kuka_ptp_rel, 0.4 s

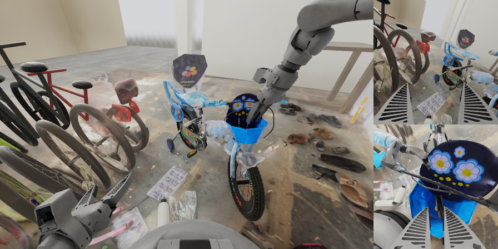R joints 80 -37 -139 -70 104 -65 28, 607 -270 644, 20 18 -96, 46 -88 -7, 32. L joints 125 -18 -8 -165 -17 23 -13, 345 263 569, 95 1 -33, 12 -94 32, 119. Base. Camera 40 25 997, 83 0 -56, 0 -100 0

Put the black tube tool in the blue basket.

R: PTP_REL {A1 10.29, A2 -3.29, A3 -4.30, A4 -6.48, A5 -0.45, A6 -3.76, A7 2.07}
R: GRIP(53.6)
